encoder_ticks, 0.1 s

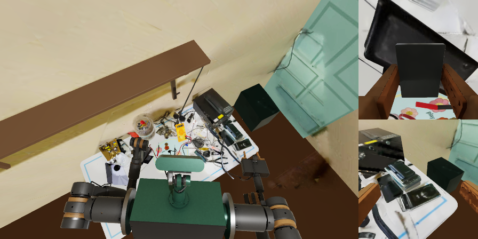R joints 91 -93 77 121 -29 -28 -157, 353 -431 176, 94 -1 -35, -1 -100 0, 72. L joints -116 -118 116 -115 32 120 -105, 346 275 60, 1 0 -100, 100 9 1, 33. Camera 11 -9 1367, 42 3 -91, 5 -100 -1
3088,995,2927,3429,1714,1731,260,72,732,704,3364,744,2408,3412,852,33

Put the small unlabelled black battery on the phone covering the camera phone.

3088,995,2927,3429,1714,1731,260,71,741,704,3356,756,2405,3392,849,22
